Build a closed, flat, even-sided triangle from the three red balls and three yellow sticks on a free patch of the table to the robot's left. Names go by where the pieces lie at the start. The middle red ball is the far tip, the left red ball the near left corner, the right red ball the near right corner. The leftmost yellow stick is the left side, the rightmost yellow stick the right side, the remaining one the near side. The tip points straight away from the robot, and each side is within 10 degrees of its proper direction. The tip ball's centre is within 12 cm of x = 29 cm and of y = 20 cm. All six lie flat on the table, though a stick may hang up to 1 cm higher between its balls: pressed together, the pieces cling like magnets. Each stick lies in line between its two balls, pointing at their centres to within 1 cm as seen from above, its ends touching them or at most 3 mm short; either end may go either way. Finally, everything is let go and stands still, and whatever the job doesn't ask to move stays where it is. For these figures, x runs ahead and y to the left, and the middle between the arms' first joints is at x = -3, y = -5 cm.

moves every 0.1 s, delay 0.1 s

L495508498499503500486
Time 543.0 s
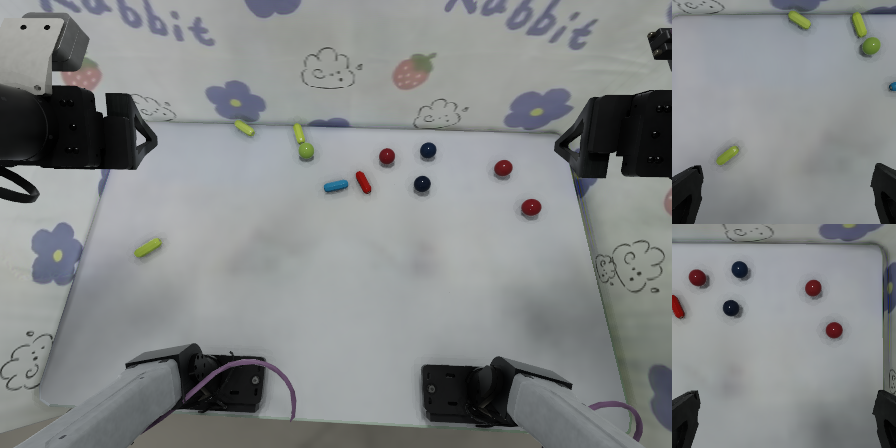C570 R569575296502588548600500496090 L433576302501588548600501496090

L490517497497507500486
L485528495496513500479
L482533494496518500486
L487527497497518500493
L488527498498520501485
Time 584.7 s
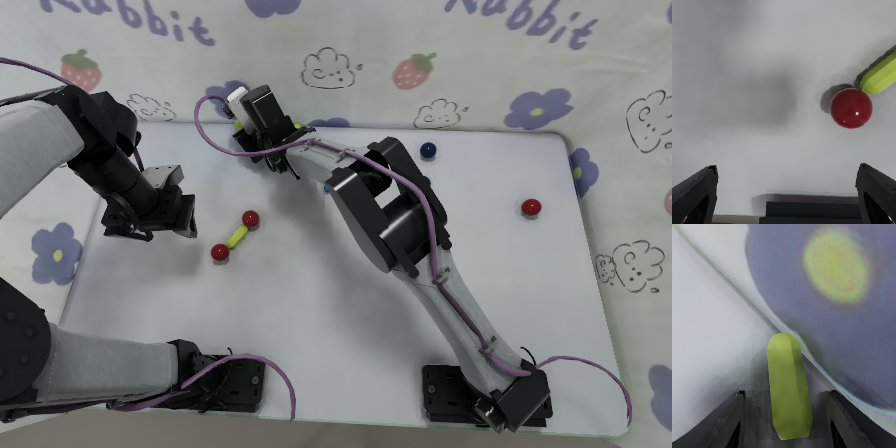C570 R444652360442557557570499572041 L423631290502598478600500506073

hold
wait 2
R501502499499500500467
R501502499499501500467
R502502500499501499485
R502501500499501499491
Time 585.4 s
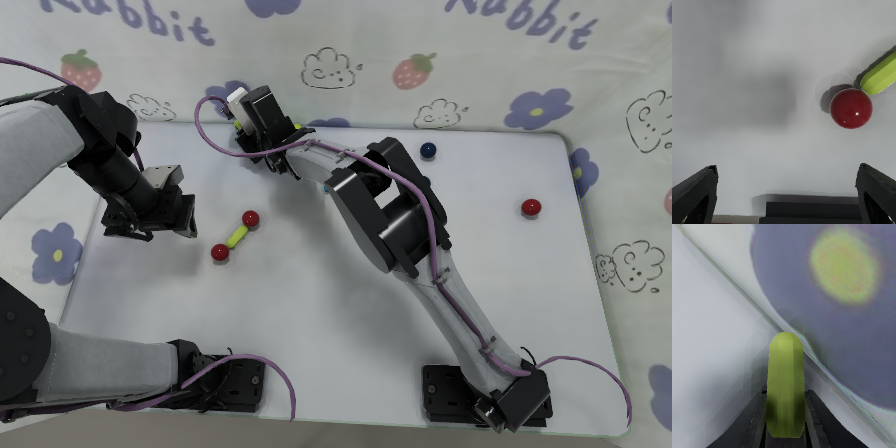C570 R444652360441557557569500572018 L423631290502598478600500506073

R502501500499501499491
R502501500499501499491
R503492494
R504482488
R507467480498499499490
R508451476499497500490
R509442469501493502490
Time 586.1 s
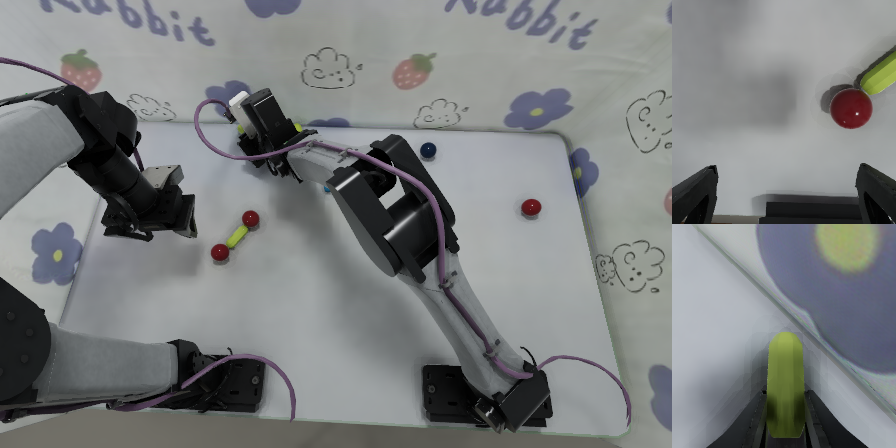C570 R447652355443561555570499572018 L423631290502598478600500506073

R507432465504489505490
R502434464507485507490
R496440464508483509490
R493450465509483509490
R492459464509482509490
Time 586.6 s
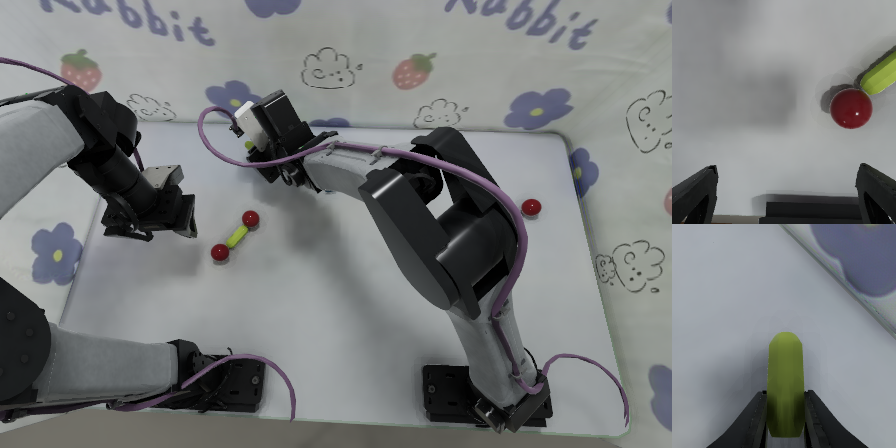C570 R455643338441567545562501579018 L423631290502598478600500506073

R491460463509482510490
R490457466510483511490
R489455466510483512490
R489454466511482513490
R489456466510482512490
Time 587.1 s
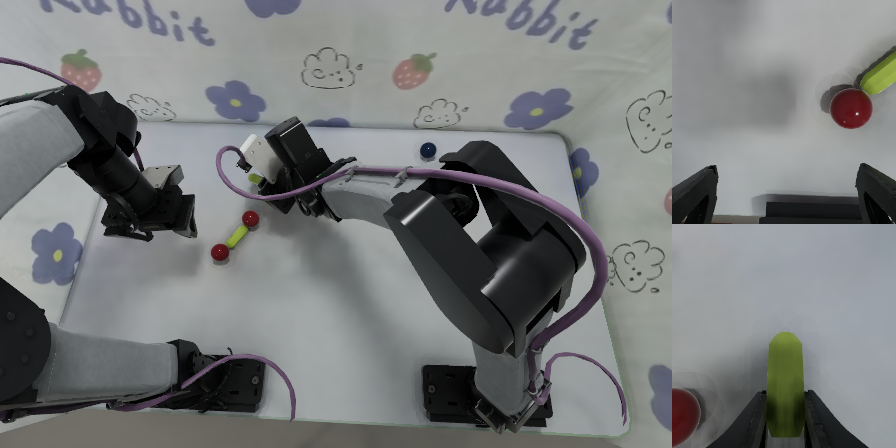C570 R459643318434568532546503589018 L423631290502598478600500506073

R490459465510482512490
R490460464509482512490
R491462464509482512490
R491465463509482512490
R490468463509482512490
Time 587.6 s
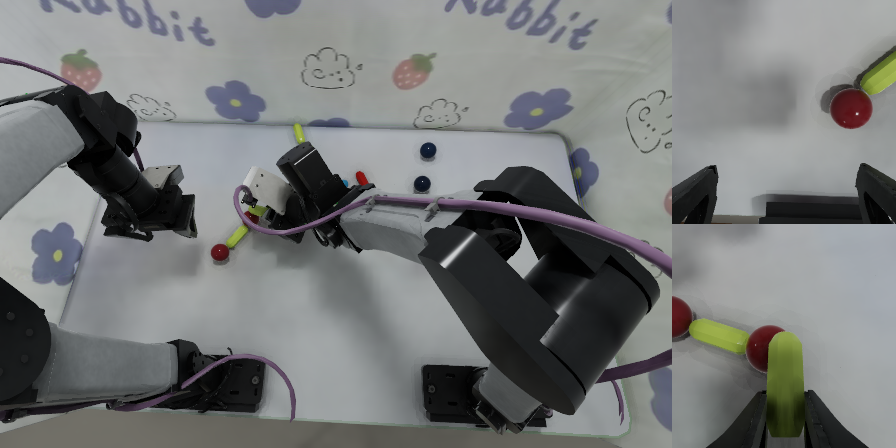C570 R462641303428567520531504595018 L423631290502598478600500506073

R490471463508483512490
R485481468508483512490
R481489473508484512490
R478493479508485512490
R477499489507488511490
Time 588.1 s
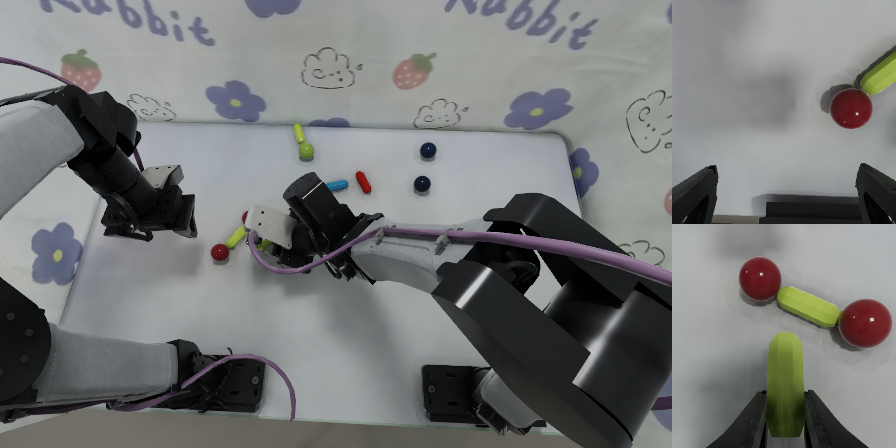C570 R462644288424565508514504599018 L423631290502598478600500506074

R478503497505492510490
R479502502505494509490
R480494504505495509490
R479489505506496510490
R479487506506496510490
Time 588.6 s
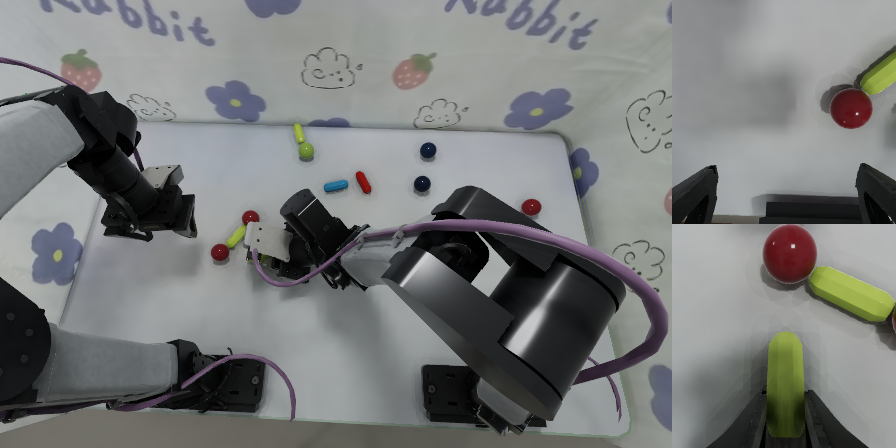C570 R460652284424564504508504600018 L423631290502598478600500506074

R479490506505497509490
R481492505504497508490
R484492504503497507490
R486494504503498506490
R487497503502498505490
